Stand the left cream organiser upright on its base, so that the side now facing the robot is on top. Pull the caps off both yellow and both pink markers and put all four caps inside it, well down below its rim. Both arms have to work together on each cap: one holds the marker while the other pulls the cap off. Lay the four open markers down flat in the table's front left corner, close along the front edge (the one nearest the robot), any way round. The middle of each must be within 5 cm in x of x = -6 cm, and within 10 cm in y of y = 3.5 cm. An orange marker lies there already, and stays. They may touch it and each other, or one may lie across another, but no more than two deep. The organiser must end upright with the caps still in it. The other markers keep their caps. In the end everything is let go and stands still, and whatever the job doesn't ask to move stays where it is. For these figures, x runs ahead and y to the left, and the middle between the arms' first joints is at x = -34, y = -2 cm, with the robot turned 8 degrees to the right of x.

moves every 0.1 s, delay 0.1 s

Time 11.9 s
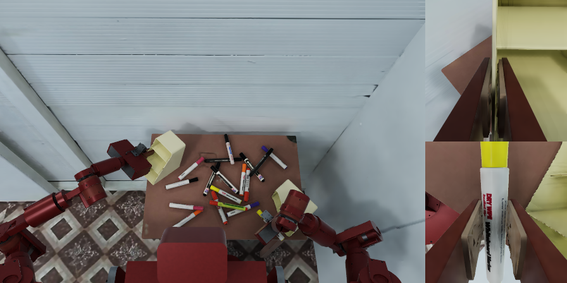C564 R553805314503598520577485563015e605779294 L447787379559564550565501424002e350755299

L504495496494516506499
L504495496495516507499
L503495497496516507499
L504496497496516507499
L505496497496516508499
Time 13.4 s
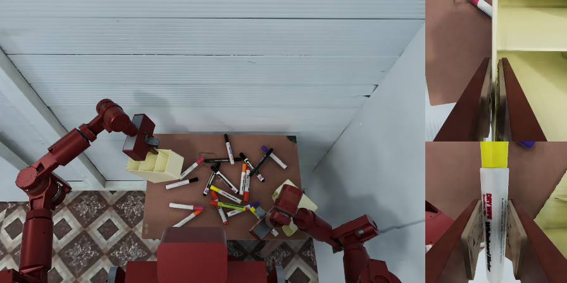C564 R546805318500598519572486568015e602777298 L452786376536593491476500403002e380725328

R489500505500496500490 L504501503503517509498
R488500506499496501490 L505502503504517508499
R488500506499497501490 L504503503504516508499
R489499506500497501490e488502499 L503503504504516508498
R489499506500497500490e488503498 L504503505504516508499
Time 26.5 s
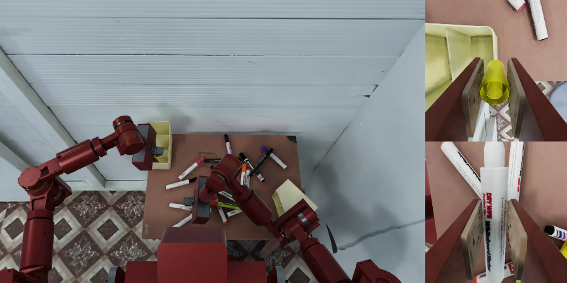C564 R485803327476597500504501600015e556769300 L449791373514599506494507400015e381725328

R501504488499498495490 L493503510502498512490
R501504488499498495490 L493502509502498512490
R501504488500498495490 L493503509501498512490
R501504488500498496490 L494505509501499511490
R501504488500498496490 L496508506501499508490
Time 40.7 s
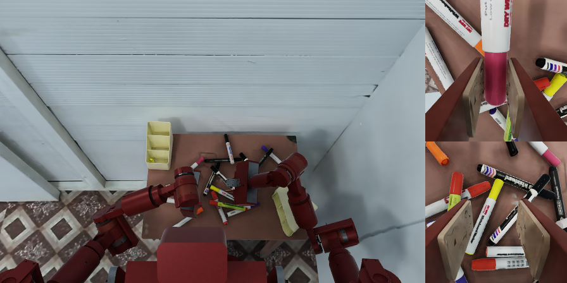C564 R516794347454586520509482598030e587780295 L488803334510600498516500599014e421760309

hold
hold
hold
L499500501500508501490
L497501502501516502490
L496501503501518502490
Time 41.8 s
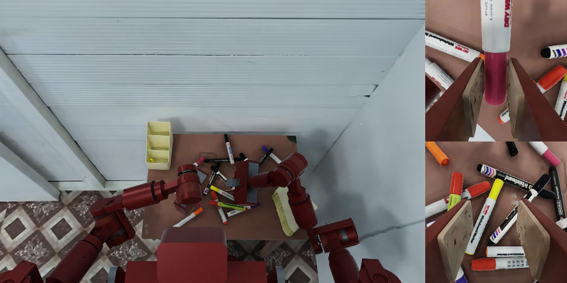C564 R516794347454586520509482598030e587780295 L485804335503600497560500580014e419753315

L497500504502518501490
L497500504501518501490
L496500504501518501490e495487509
L496501504502518502490e494487509
L496501504502518502490
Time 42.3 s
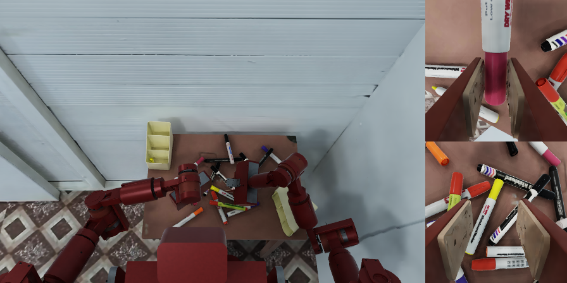C564 R516794347454586520509482598030e587780295 L483804337500600499584500554014e417748318

L497500503502518501490
L497500504502518500490
L496501504502517500490
L496501504502518501490e493491507
L497501504502518501490e493489507
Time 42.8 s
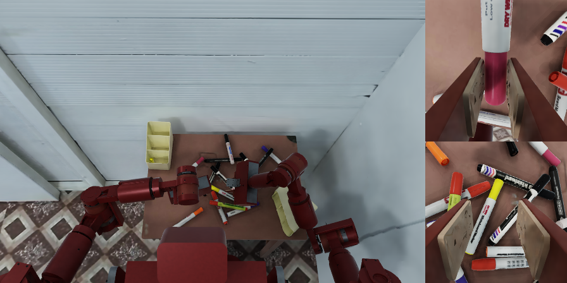C564 R516794347454586520509482598030e587780295 L482805338499600503598500522014e414745321

L496500504503518500490
L496500504503518500490
L497501504502518500490
L497501504502518500490
L497500504502517500490
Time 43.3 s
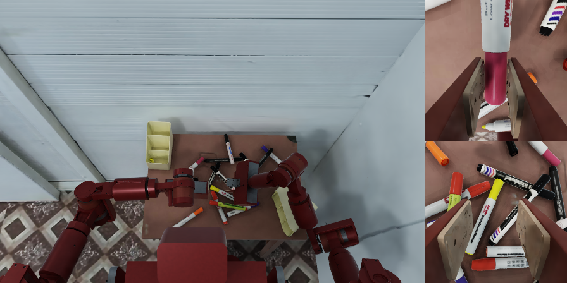C564 R516794347454586520509482598030e587780295 L480805340501600508599500487014e410742323

L497500504502518500490
L497501503502518499490
L496501503502518499490
L496501504502517499490
L497501504502518499490
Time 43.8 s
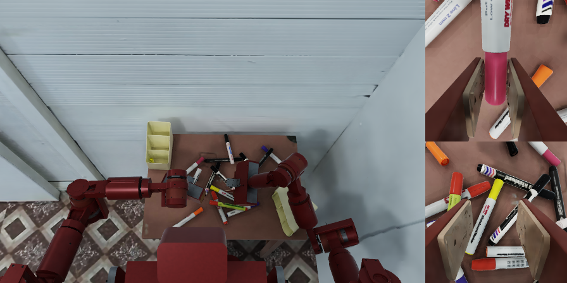C564 R516794347454586520509482598030e586780295 L478806342506599510589500453014e404741324

R497500500 L497501503502518499490
R495500500 L497500503502518499490
R492499500500500499500 L496500504502518498490
R488498500500500498500 L496501504501518498490
R487498500 L497501504501517498490
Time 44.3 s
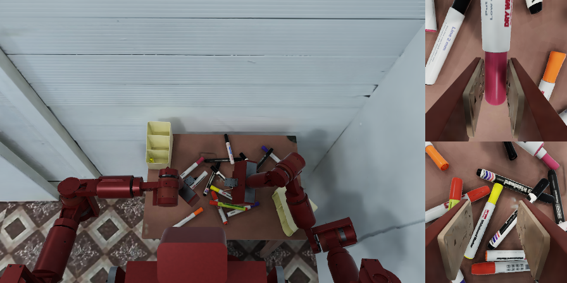C564 R513794347454587521509481598030e584779296 L477806344512599510567500425014e398740325

R487498500500500498500 L497500503501517498490
R487499501 L496501503501518498490
R487498500500500498500 L497501504501518498490
R487498500 L497501504501518498490
R487498500500500498500 L497500503501518498490
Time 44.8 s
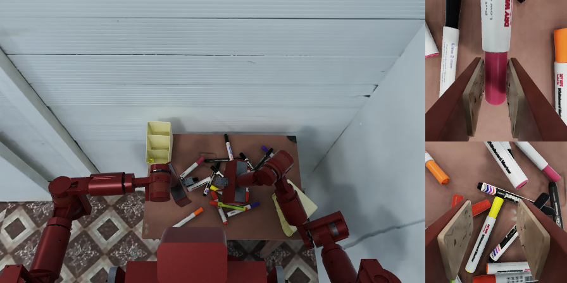C564 R506793347457588520509481598030e578777298 L475806346519598507537499407014e392739325

R488499500 L497500503501517498490
R488498500500500498500e484497500 L496501503501517498490
R492499500e487498498 L497501502500510499490
R493499500 L498500502500508499490
R491499500500500499500 L498500502500513498490
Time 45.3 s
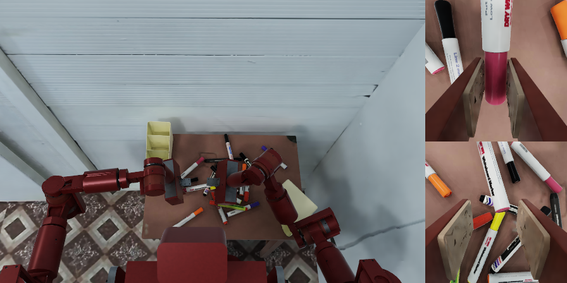C564 R501793347460589520508481598030e572775299 L474807347523597502510500401014e389738326

R492499500 L498501502500511499490
R493499500500500499500 L499500502500509499490
R493499500 L499500502500510499490
R493499500500500499500 L498500502500510499490e500504498
R494499500 L498500501500507499490e499504498
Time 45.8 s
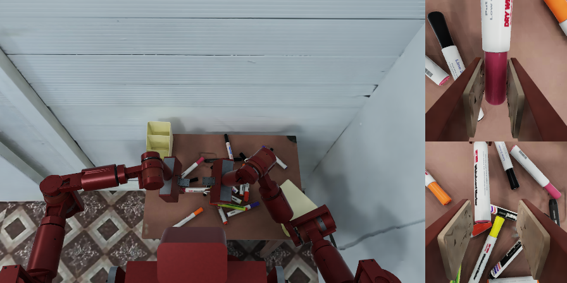C564 R497792347462590520508481598030e568773301 L473807348526597497489500401014e387738326

R492496500 L496498503
R490494500 L493493507
R488492500 L491492509
R488492500 L492492509
R493495500 L496496505
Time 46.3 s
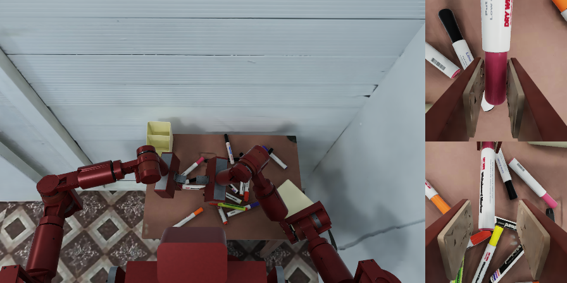C564 R492789348462590520508481598030e565771302 L470804351526597496487500401014e386737326

R498499500 L499499501
hold
hold
L500494500
L501488500
L502486499
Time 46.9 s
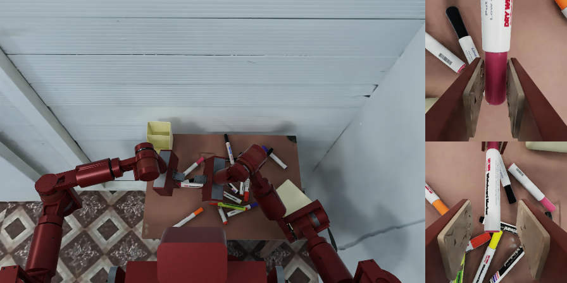C564 R491788348462590520508481598030e563770302 L469802352526597497487500401014e385735326

L504486498
L505487498
L506487497
L504491498
L502495499
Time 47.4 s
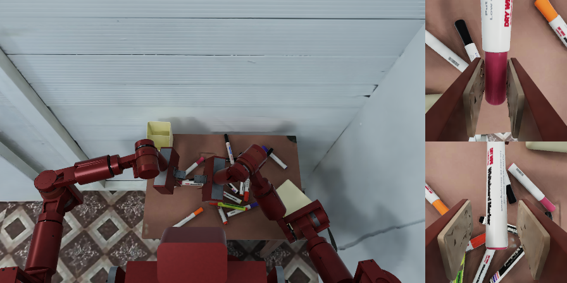C564 R491788348462590520508481598030e563770302 L471795351526597497488500401014e386732327

R500500500500500500470 L501498500
R500500500500500499470
R500500500500500500486
R500499500500500500486
R500500500500500500486
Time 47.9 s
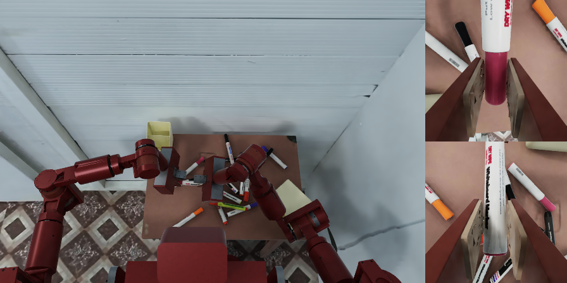C564 R491788348462590521508481598015e563770302 L471795350525597497487500401014e386732328

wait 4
L495501500
L490502501
L488503502
L487504502
L486504502
L489503501
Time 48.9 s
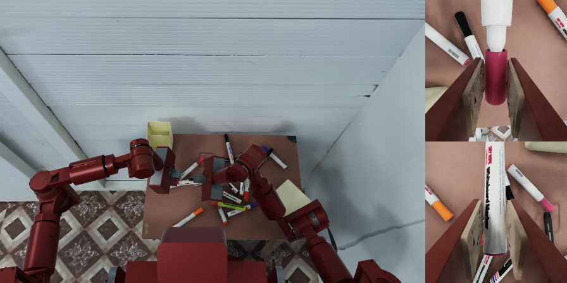C564 R491788348462590521508481598015e563770302 L466796351526597497487500401014e382733327

L492502501
L493502501
L493502501
L492502501
L495501501
